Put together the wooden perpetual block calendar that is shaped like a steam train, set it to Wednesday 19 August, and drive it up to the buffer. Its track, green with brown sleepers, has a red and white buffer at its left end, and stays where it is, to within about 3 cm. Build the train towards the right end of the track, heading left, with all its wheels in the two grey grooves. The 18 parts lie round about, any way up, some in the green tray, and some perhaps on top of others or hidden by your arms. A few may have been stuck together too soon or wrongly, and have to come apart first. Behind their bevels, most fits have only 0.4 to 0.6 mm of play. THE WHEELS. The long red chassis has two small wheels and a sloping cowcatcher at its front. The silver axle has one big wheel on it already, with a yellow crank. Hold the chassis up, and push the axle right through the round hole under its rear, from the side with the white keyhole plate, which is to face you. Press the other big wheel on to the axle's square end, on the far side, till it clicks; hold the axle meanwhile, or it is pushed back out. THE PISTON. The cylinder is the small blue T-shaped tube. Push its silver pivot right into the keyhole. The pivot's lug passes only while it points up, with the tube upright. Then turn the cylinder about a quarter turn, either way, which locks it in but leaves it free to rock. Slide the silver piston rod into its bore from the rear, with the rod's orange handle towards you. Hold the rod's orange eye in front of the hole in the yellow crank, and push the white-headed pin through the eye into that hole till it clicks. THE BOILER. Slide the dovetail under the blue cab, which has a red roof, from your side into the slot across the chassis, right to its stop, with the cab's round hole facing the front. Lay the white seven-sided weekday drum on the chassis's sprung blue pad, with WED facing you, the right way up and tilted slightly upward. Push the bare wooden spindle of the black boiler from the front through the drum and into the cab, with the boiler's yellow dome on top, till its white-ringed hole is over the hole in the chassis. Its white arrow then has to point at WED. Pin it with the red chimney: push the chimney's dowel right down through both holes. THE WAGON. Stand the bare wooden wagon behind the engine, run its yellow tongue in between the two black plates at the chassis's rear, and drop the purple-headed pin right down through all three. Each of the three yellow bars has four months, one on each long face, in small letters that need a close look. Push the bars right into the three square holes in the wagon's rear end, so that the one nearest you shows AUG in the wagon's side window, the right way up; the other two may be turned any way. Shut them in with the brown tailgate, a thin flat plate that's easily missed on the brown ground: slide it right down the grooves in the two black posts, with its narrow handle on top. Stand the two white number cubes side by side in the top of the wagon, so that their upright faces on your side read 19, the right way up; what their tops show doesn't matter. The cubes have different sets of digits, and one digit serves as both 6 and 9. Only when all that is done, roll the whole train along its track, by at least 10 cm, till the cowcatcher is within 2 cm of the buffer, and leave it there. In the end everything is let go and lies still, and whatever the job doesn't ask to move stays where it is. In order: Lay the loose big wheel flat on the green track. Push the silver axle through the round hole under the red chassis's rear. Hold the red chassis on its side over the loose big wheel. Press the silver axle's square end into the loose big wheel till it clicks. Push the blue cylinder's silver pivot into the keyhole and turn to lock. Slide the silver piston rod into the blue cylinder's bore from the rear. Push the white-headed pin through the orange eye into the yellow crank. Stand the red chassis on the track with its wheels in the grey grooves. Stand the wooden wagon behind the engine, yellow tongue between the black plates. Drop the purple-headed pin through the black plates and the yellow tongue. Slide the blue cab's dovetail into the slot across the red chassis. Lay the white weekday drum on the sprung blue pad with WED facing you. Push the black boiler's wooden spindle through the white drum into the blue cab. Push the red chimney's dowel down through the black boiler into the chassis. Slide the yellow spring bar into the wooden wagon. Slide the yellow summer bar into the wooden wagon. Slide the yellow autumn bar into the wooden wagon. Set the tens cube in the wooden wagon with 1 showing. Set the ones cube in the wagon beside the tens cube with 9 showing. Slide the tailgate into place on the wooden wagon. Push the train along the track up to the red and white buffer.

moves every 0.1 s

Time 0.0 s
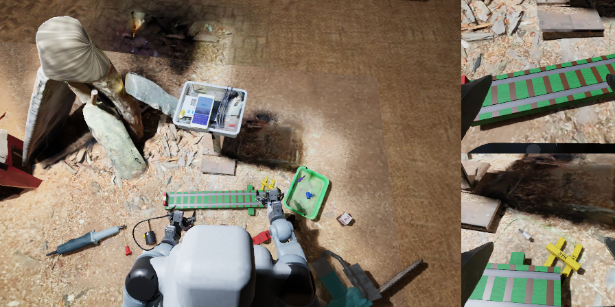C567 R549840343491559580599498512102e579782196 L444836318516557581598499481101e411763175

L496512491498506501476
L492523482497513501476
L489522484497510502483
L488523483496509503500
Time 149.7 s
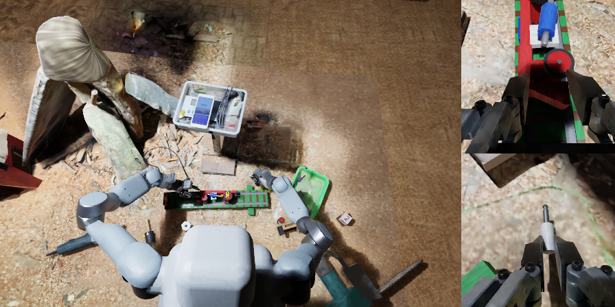C567 R533888375455578544565495576012e589783268 L462855340571570491496491400035e376742290

R494482497504492494490 L535486498500507499500
R492486495504491494490 L534486498500506499500
R492486495505490494490 L533487499500506499500e509505508
R494485496505490493490 L533486499500507499500e510506509
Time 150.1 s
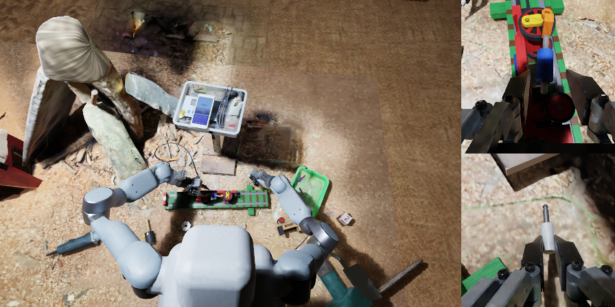C567 R531883372457580542554485583012e593780267 L476850340571569485487491401034e379743294

R494485496505490493490 L536485498500507499500
R491483495506487492490 L521492498501504500500
R490482493507485490490 L508496500
R488481492508484490490
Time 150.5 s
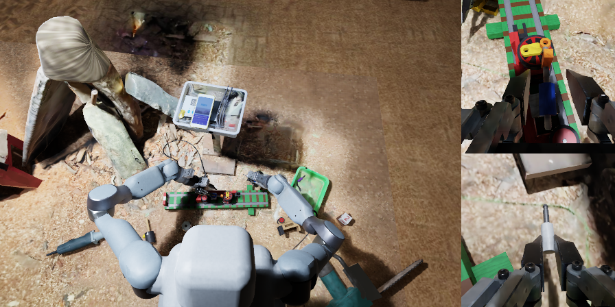C567 R528877370460582542534471589012e598776268 L483847339570569482482492402034e382744297

R487481491508484490490
R489483491507485490490
R488483492507485490490
R489484492507484490490
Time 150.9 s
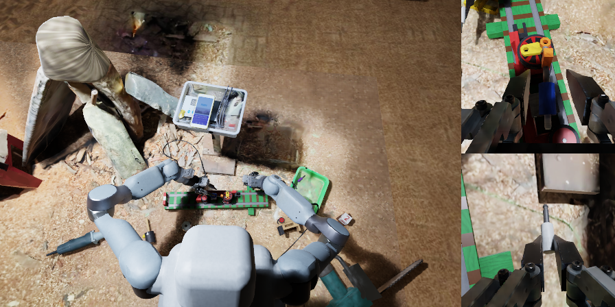C567 R524870367463583541509459591012e602772270 L483847339570569482482492402034e382744297

R489484492507484490490
R489485492508484489490
R488486492508485489490
R488487491507485490490
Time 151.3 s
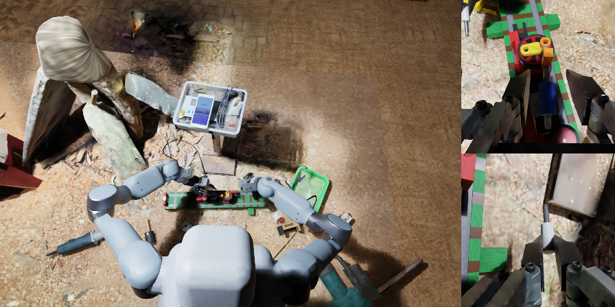C567 R519865364467584543481450585012e604768273 L483847339570569482482492402034e382744297

R490486491507484490490
R490486492507484490490
R489487491507485490490
R488487491508485490490
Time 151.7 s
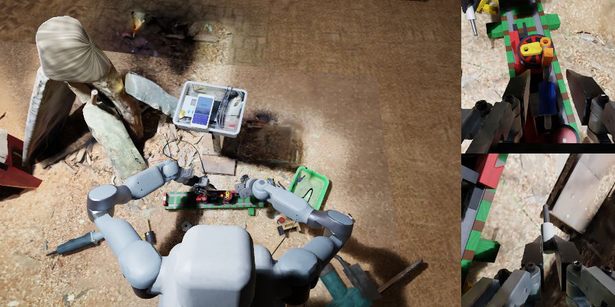C567 R515860360470585544456447572012e605764277 L483847339570569482482492402034e382744297

R489488491507484490490
R490488491507484489490
R490487492508485489490
R488487491507485490490e499495508
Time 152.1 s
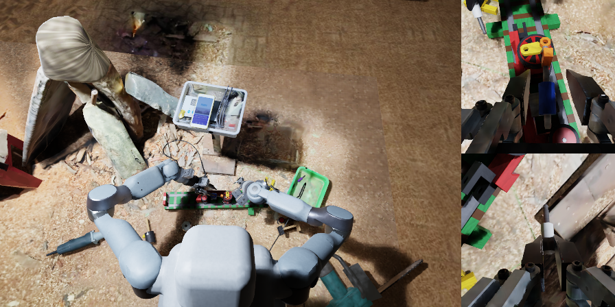C567 R512856357474584547433449554012e605761281 L483847339570569482482492402034e382744297

R487488490507484490490
R488488491507484490490
R488489490507484490490
R488489492507485491490
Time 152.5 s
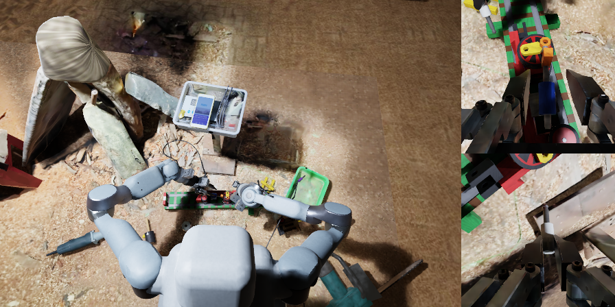C567 R508852354476583550416457532012e604758285 L483847339570569482482492402034e382744297

R488490491507485491490
R489491491507485490490
R489492490507485490490
R488492491507485490490
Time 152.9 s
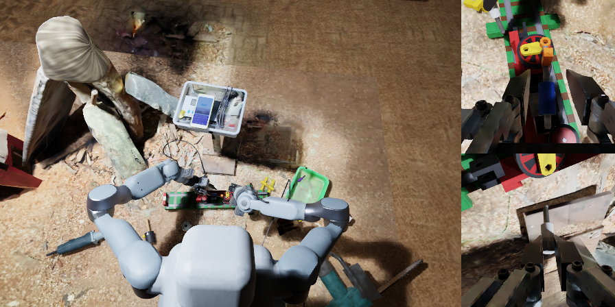C567 R504849351477581554406468509012e602756289 L483847339570569482482492402034e382744297

R489493491506485490490
R488494491506485490490
R490495492507486490490
R493497494504491495490
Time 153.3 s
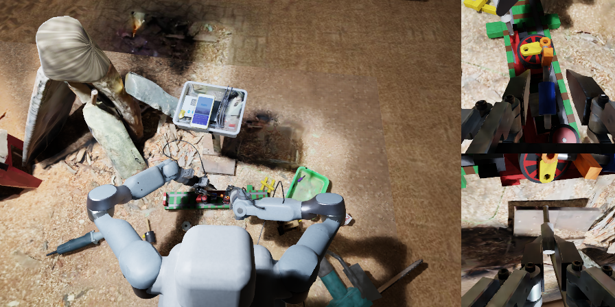C567 R499847347478580556403481488012e599754294 L483847339570569482482492402034e382744297

R494498494503492495490
R495497496504491494490
R492497494504491494490
R496498497503495497490
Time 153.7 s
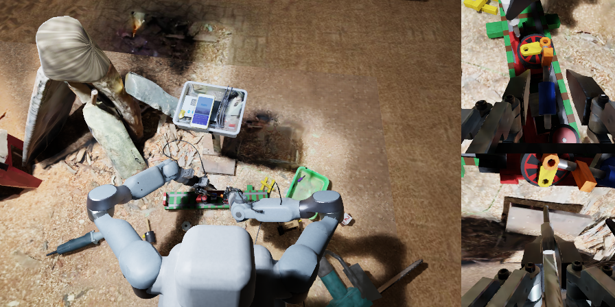C567 R497846346478579558403490476012e597753296 L483847339570569482482492402034e382744297

R496499497503495497490
R496499496504493495490
R493499495504491494490
R495499496502494496490
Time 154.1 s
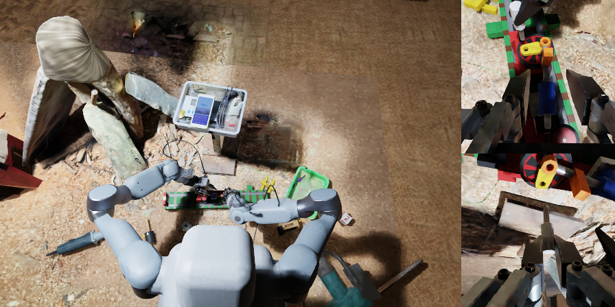C567 R496846344477577559406497467012e595753298 L483847339570569482482492402034e382744297

R498499499
hold
Re502503497
Re502503497
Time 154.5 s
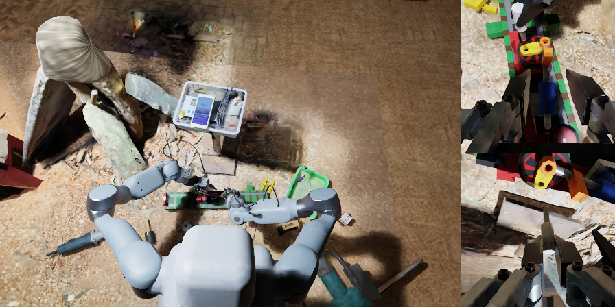C567 R495846344477578559406499465012e595753298 L483847339570569482482492402034e382744297

hold
R501499501
R501499501
hold
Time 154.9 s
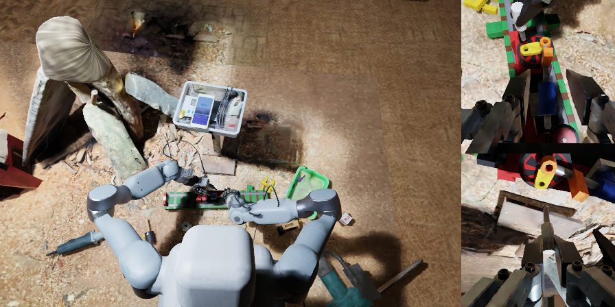C567 R495846344477577559406498466011e595753298 L483847339570569482482492402034e382744297

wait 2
L508507498
L514513497501499500500
L516514494
L512512494
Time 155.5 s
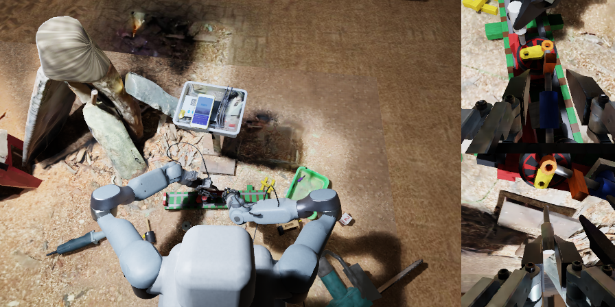C567 R495846344477577559406498466011e595753298 L488851338570569483483493402034e384746298

L510510497501500500500
L507509498
L506507497
L506506498
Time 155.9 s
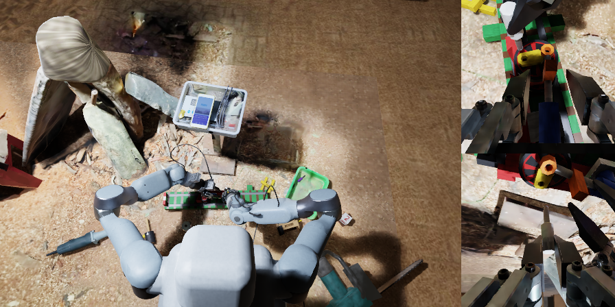C567 R495846344477577559406498466011e595753298 L491854337571569484483494402034e386748298

L505506499
L505507499
L505506498
L503504498
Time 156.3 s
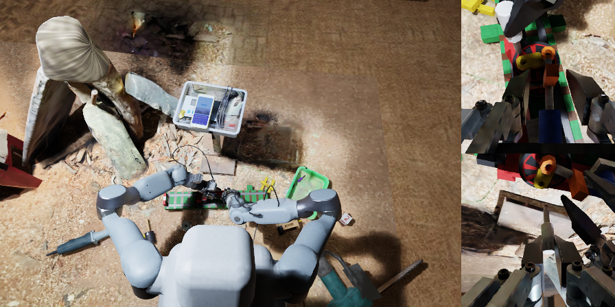C567 R495846344477577559406498466011e595753298 L492856337570569484483494402034e388749299

L501502499
L500501500500500500465
L500501500500500500465
L500501500500500500477
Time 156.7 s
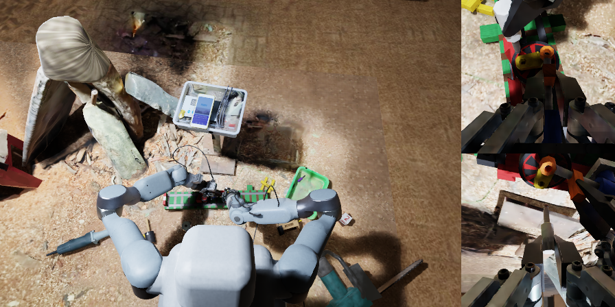C567 R495846344477577559406498466011e595753298 L492856337570569484483494402010e388750299

L500501500500500500490
L500501500500500500490
L500500500500500500490
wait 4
R501502496
R502504493501500501490
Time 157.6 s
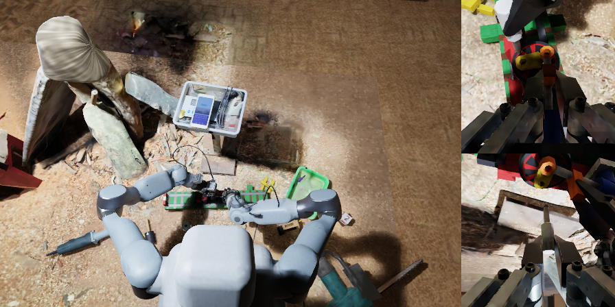C567 R495846344477577560406498466011e595753297 L492856337571569484483494402011e388750299

R503506489
R504508487
R501504492
R502504493501500501490
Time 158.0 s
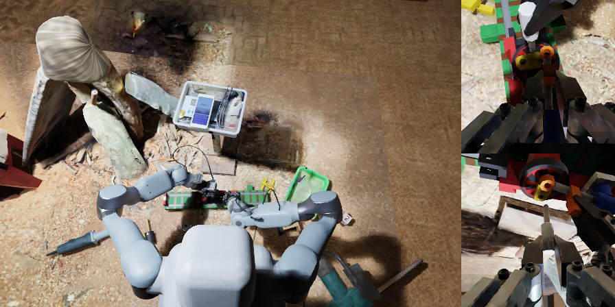C567 R496848341476576560406498466011e596754296 L492856337571569484483494402011e388750299

R502504493
R503506490
R501504492
R501504493
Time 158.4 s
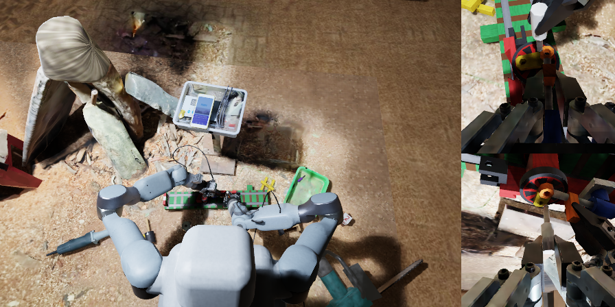C567 R497849338476575561406497466011e597755295 L492856337570569484483494402011e388750299

R502505491500500501490
R502503494
R501503496
hold
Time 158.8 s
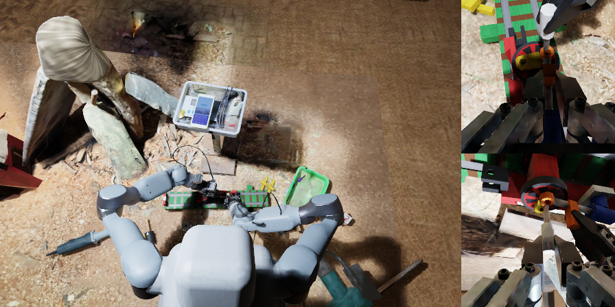C567 R497850336475575561406497466011e598756294 L492856337570569484483494402011e388750299

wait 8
R500501500
hold
R500501500
R500501500
R500501500
R500501500
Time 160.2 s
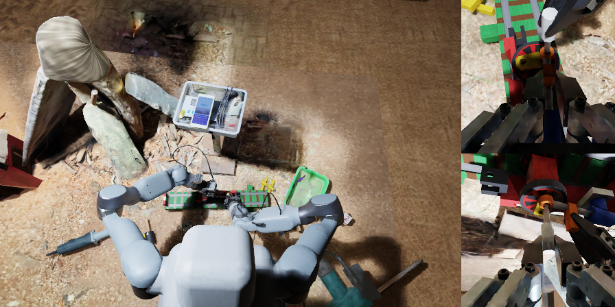C567 R497851336475575561406497466012e597756294 L492856337570569484483494402011e388750299

R500501500
R500501500
R500501500
R499501500
R500501500
R500502500
R500502500
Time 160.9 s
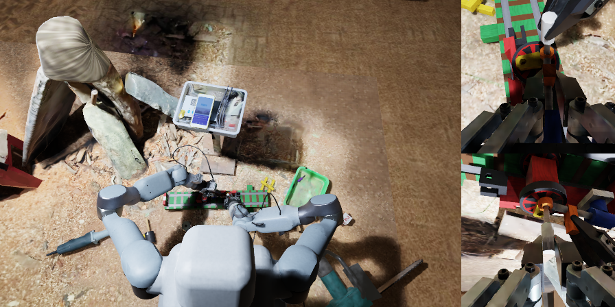C567 R497851336475575561406497466012e597757294 L492856337570569484483494402011e388750299

R500502499
R500502500
R500502500
R500502500
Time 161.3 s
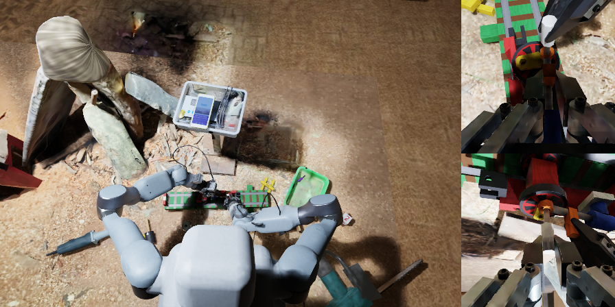C567 R497852336475575561406497466012e597757294 L492856337570569484483494402011e388750299

hold
hold
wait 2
L500500500500500500514
L500500500500500500514
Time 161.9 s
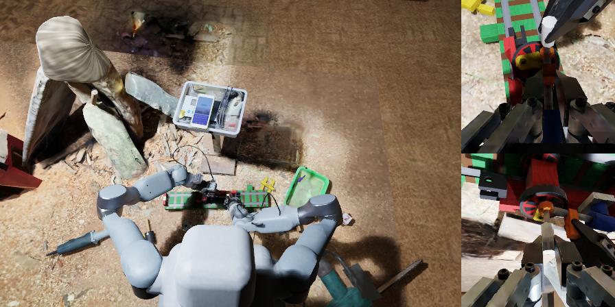C567 R497852336475575561406497466012e597757294 L492856337570569484483494402016e388750299

L500500500500500500512
hold
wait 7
R499499500
R498499501
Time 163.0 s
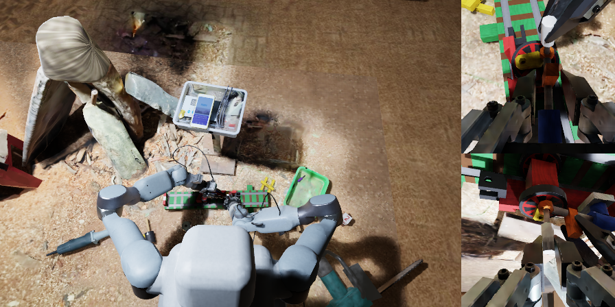C567 R497852336475575561406496466012e597757294 L492856337570569484483494402023e388750299

R498499501
hold
hold
hold
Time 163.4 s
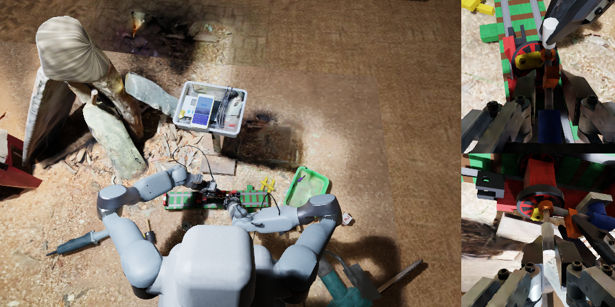C567 R496852336475575561406496466012e596757294 L492856337570569484483494402023e388750299

hold
R501501501
hold
R500501500
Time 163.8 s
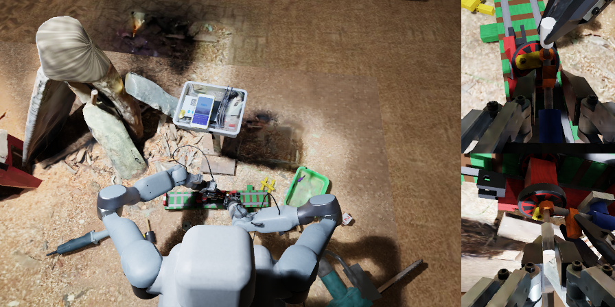C567 R497852336475575561406497466012e596757294 L492856337570569484483494402023e388750299

R500502499
R500502499
R500502499
R499502498
R499503498
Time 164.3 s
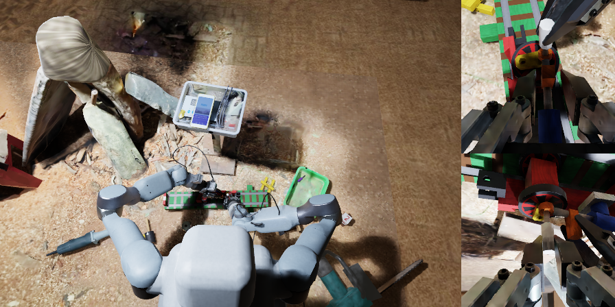C567 R497853336475575561406497466012e596757294 L492856337570569484483494402023e388750299

R499504498
R500505498
R500505498
R500505498
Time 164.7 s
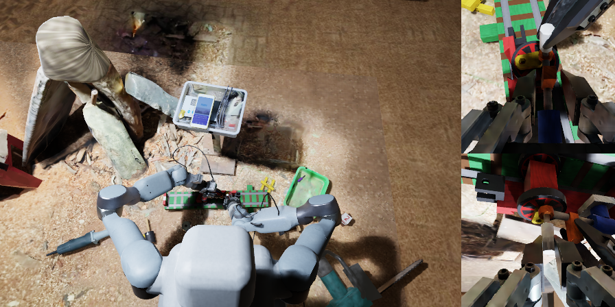C567 R496854336475575561406497466012e596758294 L492856337570569484483494402023e388750299

R500505498
R501507497
R500500500
R500500500500500500490
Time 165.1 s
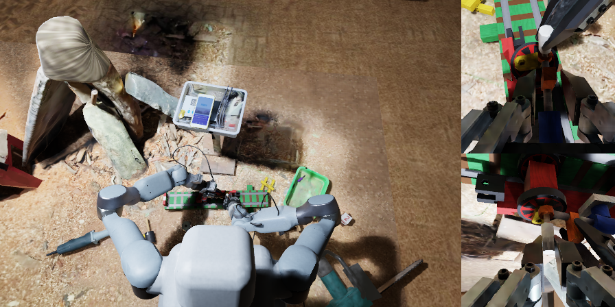C567 R496854337475575561406496466012e595758294 L492856337570569484483494402023e388750299

hold
hold
hold
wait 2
R500503499
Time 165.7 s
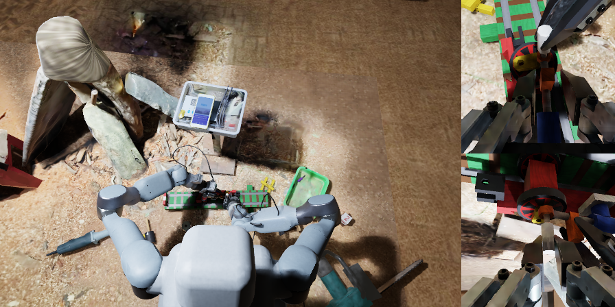C567 R496854337475574562406496466012e595758294 L492856337570569484483494402023e388750299

R500502499
R501502499
R501502499
R501506498
R501507498
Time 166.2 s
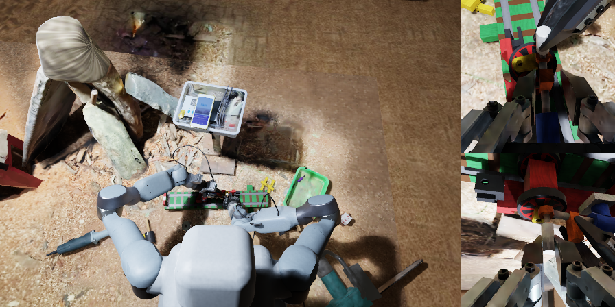C567 R496854337475574562406496466012e595758294 L492856337570569484483494402023e388750299

R501507498
R501506497
R502505497
R502504497
R502503497
R502503497
R502503497
R501503497
R501504497
R502504497
R500500500500500500490
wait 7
R501499499
R501498499
R501497498
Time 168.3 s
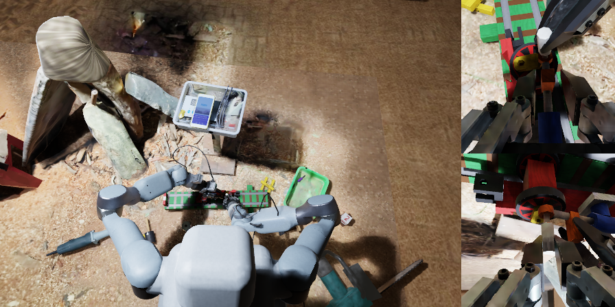C567 R496854337475574562406496466012e595759294 L492856337570569484483494402023e388750299

R501496499
R501495499
R502495500
R501496500
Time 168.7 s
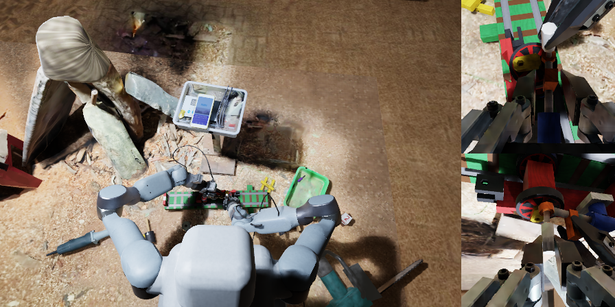C567 R496853336475574562406496466012e596758294 L492856337570569484483494402023e388750299

R501498501
R501498501
R501498501
R501498501
